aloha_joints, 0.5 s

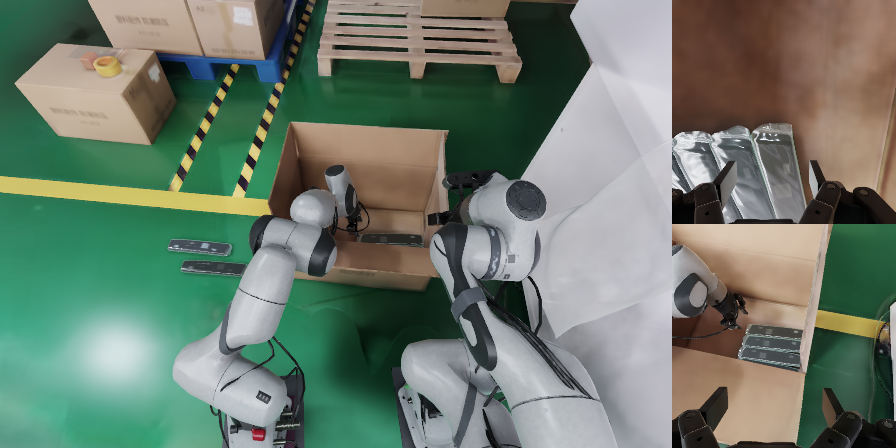R joints -3 -65 -8 -162 -2 127 -9, 349 -300 583, 50 2 -87, 2 -100 -1, 88. L joints -27 63 3 -74 -27 138 -81, 653 -104 116, -5 -26 -96, 96 -26 2, 70. Camera -166 18 1354, 56 -2 -83, -6 -100 -2
[-0.474, 1.098, 0.044, -1.293, -0.463, 2.409, -1.420, 0.79, -0.055, -1.129, -0.135, -2.830, -0.037, 2.213, -0.165, 0.99]

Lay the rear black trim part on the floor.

[-0.473, 1.225, 0.038, -1.197, -0.461, 2.436, -1.408, 0.80, -0.055, -1.129, -0.135, -2.830, -0.037, 2.213, -0.165, 1.00]
